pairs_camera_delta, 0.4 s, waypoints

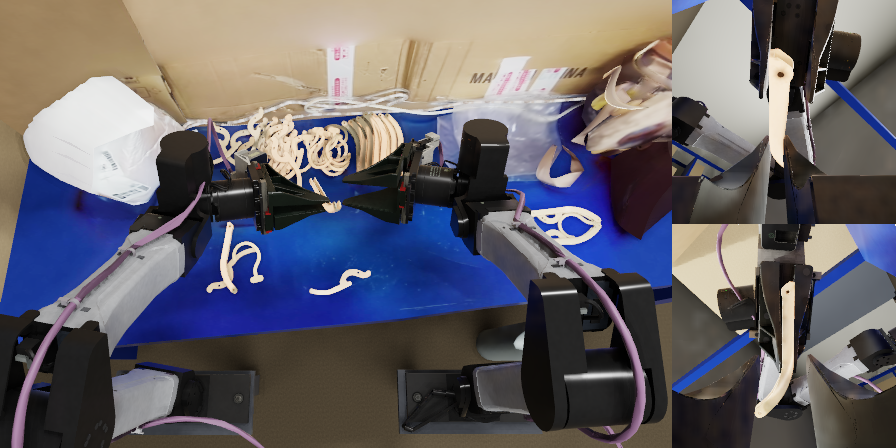R 24 -51 673, -96 -14 23, 2 81 58, 34. L -24 -30 653, 96 -12 27, 3 -86 -51, 9. Camera 811, 0 -28 -96

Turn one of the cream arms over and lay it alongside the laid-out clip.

R: position x=-39 y=-1 z=+11 rotation rx=-1.4 ry=-1.5 rz=-1.4 grip=-1 | L: position x=+1 y=+1 z=-4 rotation rx=+0.1 ry=+0.8 rz=+1.1 grip=-7
